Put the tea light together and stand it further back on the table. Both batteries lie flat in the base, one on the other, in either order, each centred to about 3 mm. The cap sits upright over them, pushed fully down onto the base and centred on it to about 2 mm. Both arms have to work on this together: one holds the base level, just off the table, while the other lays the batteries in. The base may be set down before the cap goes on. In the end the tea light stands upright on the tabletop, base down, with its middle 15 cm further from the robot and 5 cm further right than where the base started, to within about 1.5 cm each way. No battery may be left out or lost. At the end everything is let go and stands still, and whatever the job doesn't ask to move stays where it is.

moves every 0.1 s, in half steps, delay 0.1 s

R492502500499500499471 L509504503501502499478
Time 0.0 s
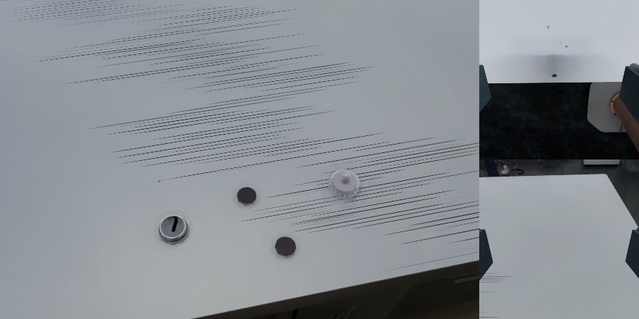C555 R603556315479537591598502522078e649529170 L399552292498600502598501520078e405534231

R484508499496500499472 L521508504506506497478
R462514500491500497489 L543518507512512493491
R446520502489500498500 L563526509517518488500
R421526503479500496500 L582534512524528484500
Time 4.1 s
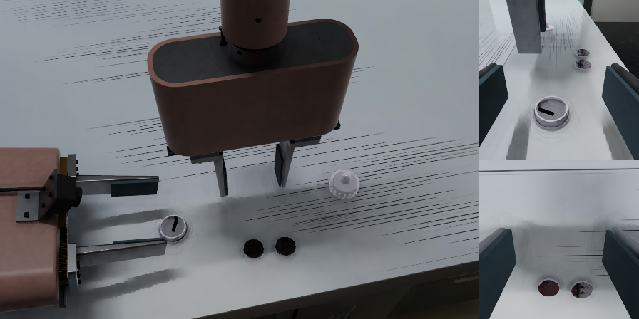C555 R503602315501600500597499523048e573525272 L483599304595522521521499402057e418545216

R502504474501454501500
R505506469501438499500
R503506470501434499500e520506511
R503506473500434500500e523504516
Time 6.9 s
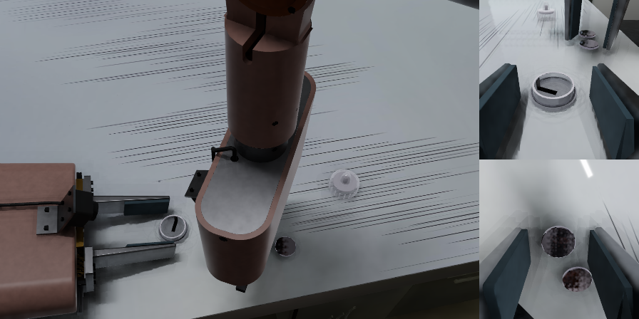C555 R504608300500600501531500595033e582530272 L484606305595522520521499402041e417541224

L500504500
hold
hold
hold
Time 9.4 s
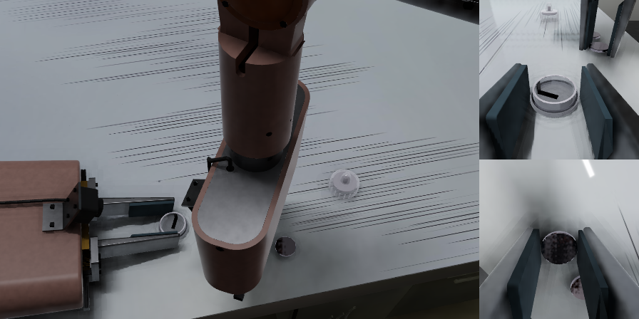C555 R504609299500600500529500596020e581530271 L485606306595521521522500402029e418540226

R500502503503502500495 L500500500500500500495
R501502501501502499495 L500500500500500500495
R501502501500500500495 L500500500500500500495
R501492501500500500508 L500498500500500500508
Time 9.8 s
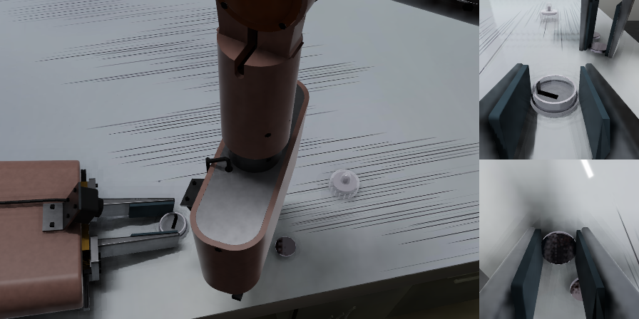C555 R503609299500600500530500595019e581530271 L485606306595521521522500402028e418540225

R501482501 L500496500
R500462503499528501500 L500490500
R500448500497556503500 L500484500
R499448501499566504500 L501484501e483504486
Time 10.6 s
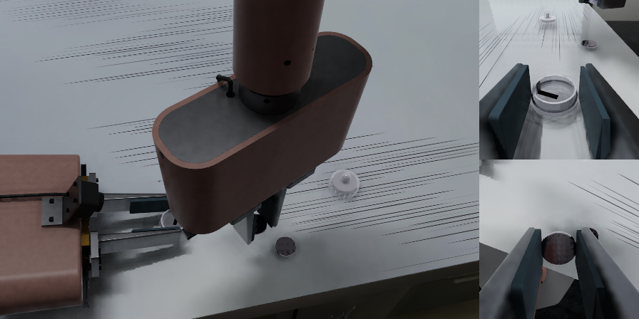C555 R504595300497600500584502555019e581531270 L486603306595522521521500402028e416542222

R457474523497568506500e466476510 L504498501
R448486526497538503500e460460523
R446494531500506500500
R455502524
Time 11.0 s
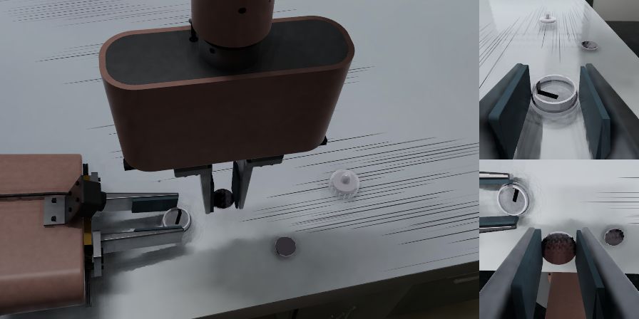C555 R495592304494600498598506521019e575526273 L486603306595522521521500402028e416542222

R472504524
R488510513500498508500 Le487496502
R500512511499498518500e543528504 Le486496503
R500516500495500523500e550560476
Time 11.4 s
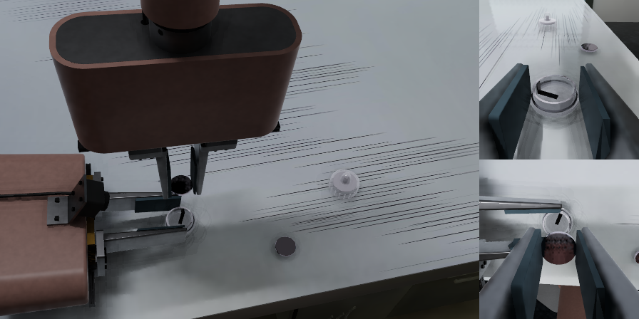C555 R488591307490600499597510522019e574513286 L487603306595521521522499402028e416542222

R497516494492502526500
R494516495496502516500
R500518497
R498510496e492512482
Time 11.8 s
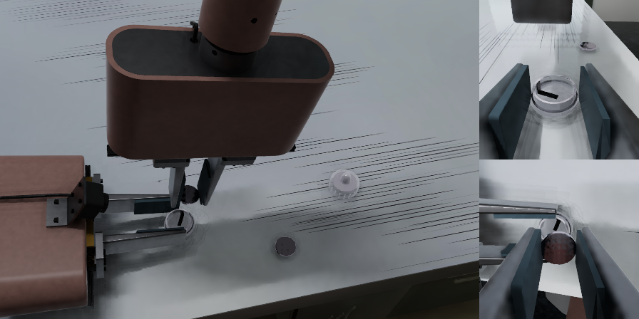C555 R489596307477597496595523521019e584523282 L487603306595522521521499402028e415542222

R500504497e492510485
hold
hold
hold
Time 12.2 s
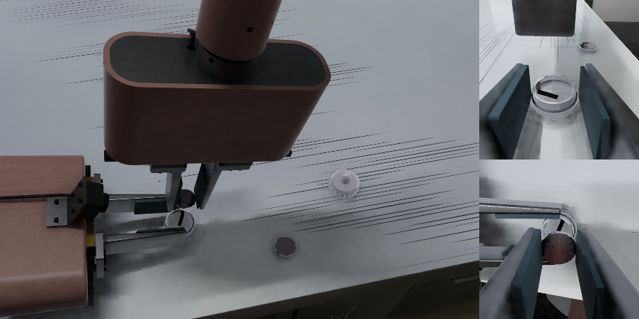C555 R488597306476597496595524521019e583525280 L487603306595521521521499402028e415542222

hold
R496502499
R491504495
R493504496
R494506497
R497510497
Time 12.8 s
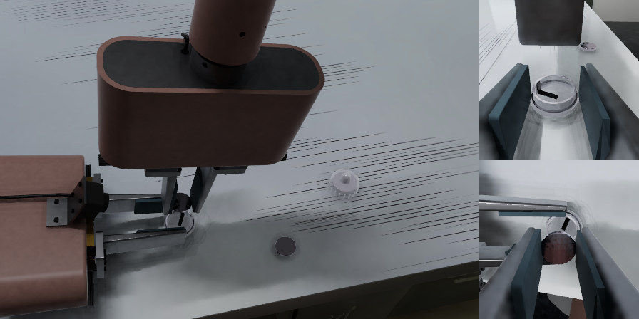C555 R487597306477597496595524521019e582525279 L487603306595521521521499402028e415542222

R497512497e490508485
R499508499e491506486
hold
hold
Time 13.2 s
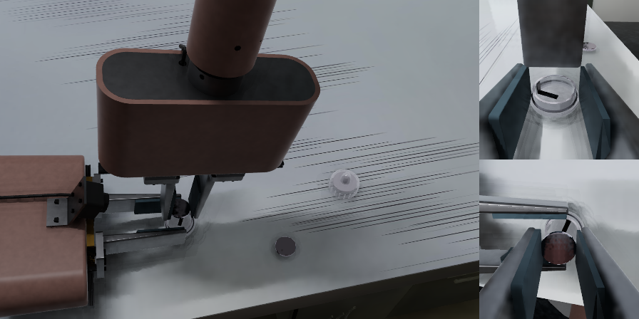C555 R487599305477597496595524521019e581526278 L487603306595521521521499402028e415542222

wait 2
R499504499
R497510497
R499510499
R499510499
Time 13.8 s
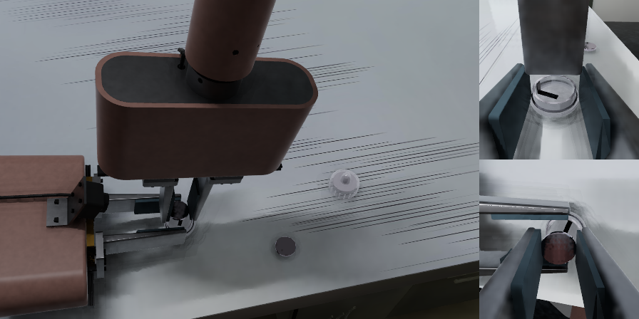C555 R486600305477597496595524521019e580526277 L487603306595521521521499402028e415542222

R499512499
R497514500
R499508499
hold
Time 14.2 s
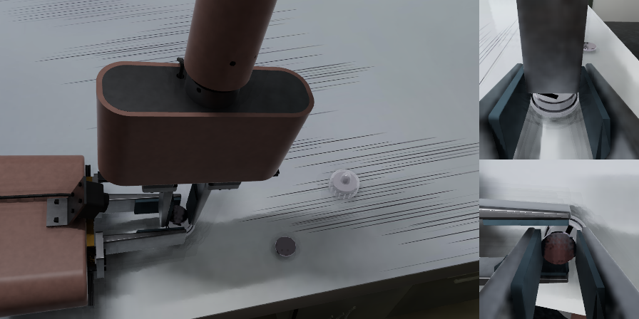C555 R486602305476597496595524521019e580526277 L487603306595521521521499402028e415542222

hold
hold
hold
R501502501499500499514
R501500501499500499505
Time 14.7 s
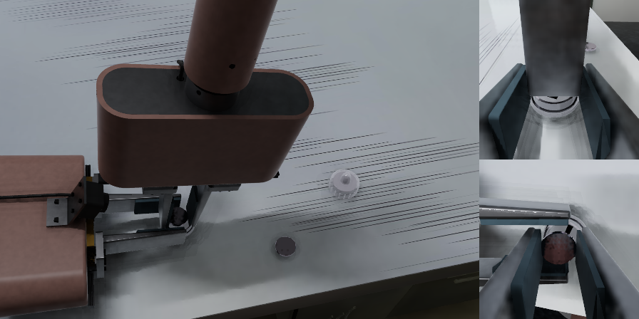C555 R486603305477597496595524521023e579526276 L487603306595521521521499402028e415542222

hold
hold
hold
hold
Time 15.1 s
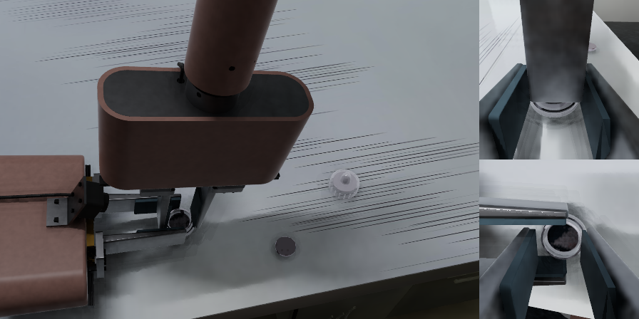C555 R486603305477597495595523521024e579526276 L487603306595521521521499402028e415542222

hold
R503492503
R504482504
R519466506501500501519
R533456506501500501519
R559470498502500489506
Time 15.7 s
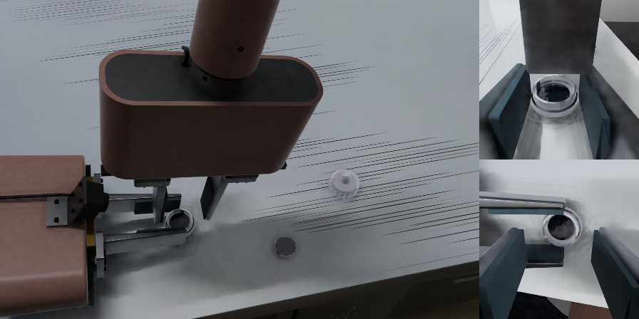C555 R487599305477597495595523521037e581526278 L487603306595521521521499402028e415542222

R579488489505500477500
R584500483506500473500
R584502480508500471500
R565516484506498479500e514520483
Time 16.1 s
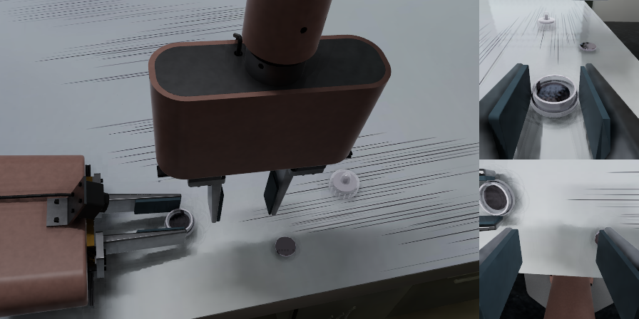C555 R503595303492600499597508521043e588528280 L487603306595521521521499402028e415542222

R546530489504498487500e513524474
R524536492
R511534497
R503528497
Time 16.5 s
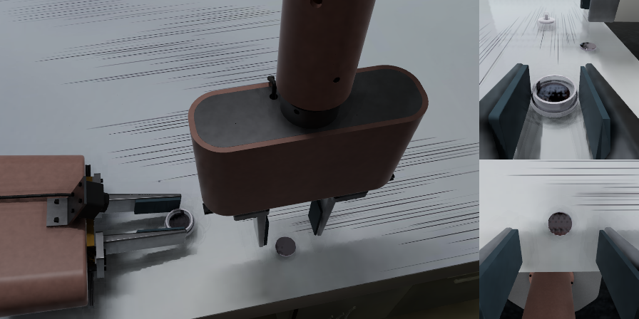C555 R512600301500600501598500522043e590531277 L487603306595521521521499402028e415542222

R498522496
R496518496
R497518497
R499510499e495508485
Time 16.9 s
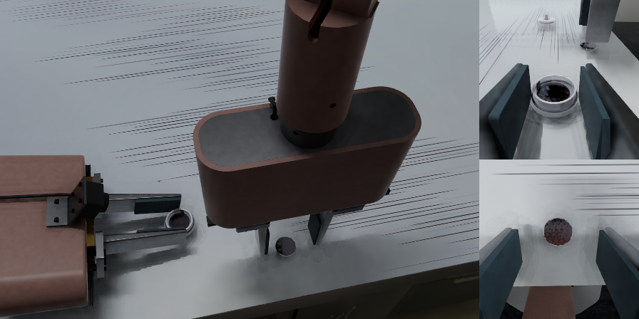C555 R512605300500600501598500521043e590532275 L487603306595521521521499402028e415542222

R500504500e495508487
hold
hold
hold
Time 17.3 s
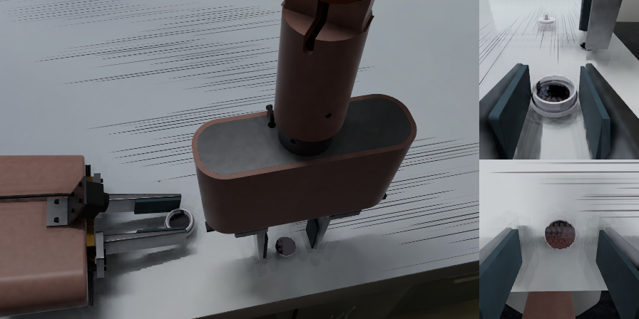C555 R512606300500600501598499521043e589533274 L487603306595521521521499402028e415542222

R500504503500500500495
R502508504500500500495
R500508503500500500495
R500510500500500500495
R500510500500500500495
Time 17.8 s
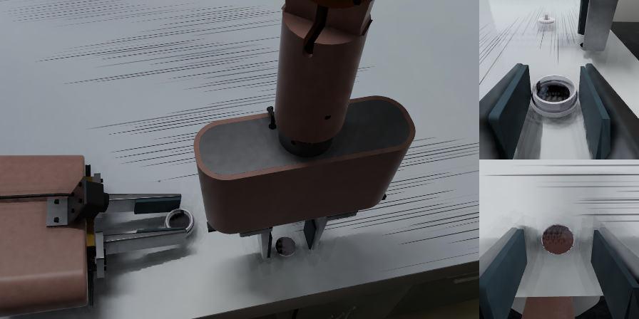C555 R512607301501600501598499521036e589533273 L487603306595521521521499402028e415542222

R500510500
R500508500
R500508500
R500506500
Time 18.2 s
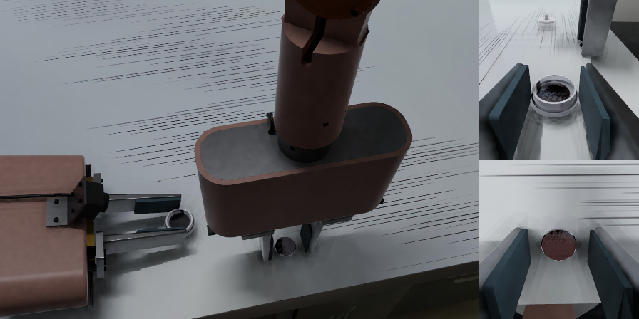C555 R512609301500600501598500521033e589533273 L487603306595521521521499402028e415542222

R500506500
R500506500
R500500500
R500500500
R501500499
R501498501
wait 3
R499500499500500500495
R499500499500500500495
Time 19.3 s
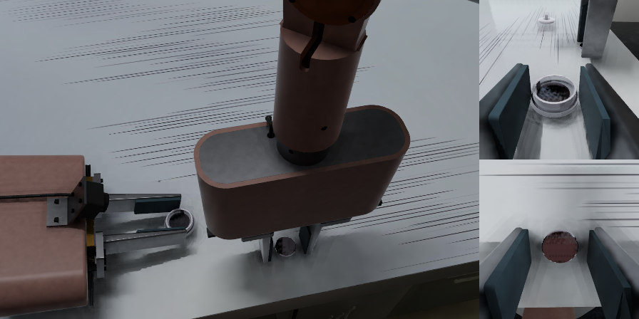C555 R512609301500600501598499521031e589533273 L487603306595521521521499402028e415542222

R500500500500500500494
R501500499500500500494
R500500500500500500494
R500500500500500500494
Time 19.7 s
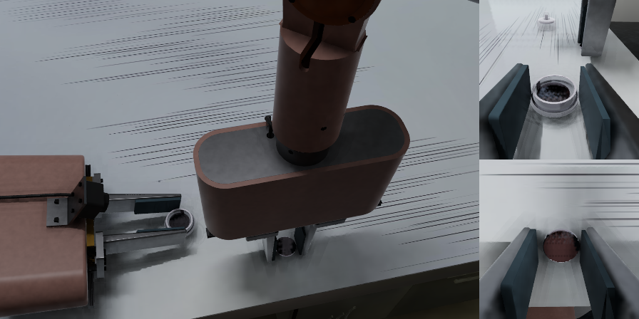C555 R511609301500600501598500522023e589533273 L487603306595521521521499402028e415542222

R500500500500500500494
R500500500500500500494
R500500500500500500494
R500500500500500500495
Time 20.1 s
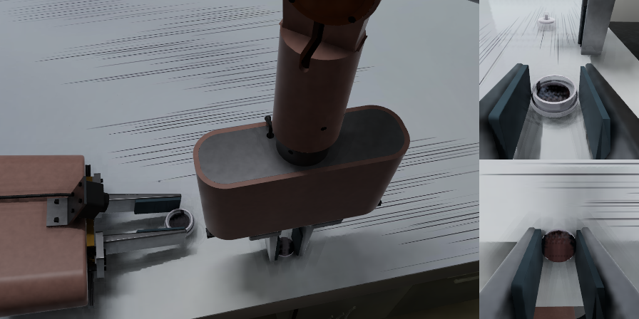C555 R511609301500600501598500522019e589533273 L487603306595521521521499402028e415542222

R500500500500500500495
R500488500500500500507
R500474500
R500446500500500503500
